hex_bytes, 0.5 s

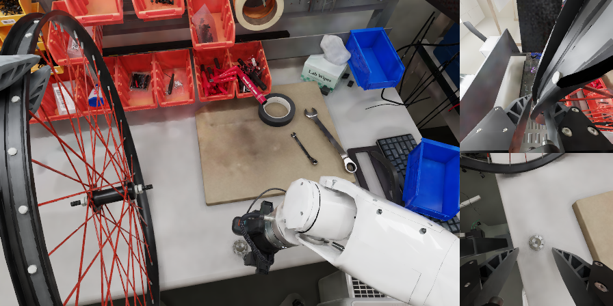R 49 709 159, -34 94 4, 13 0 99, 56. L -183 205 207, 58 0 82, 0 100 0, 12. Camera 771, 0 87 49, 100 0 0

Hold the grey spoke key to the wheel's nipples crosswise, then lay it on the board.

7E881093E80080080055C7FB800800800800800FFF
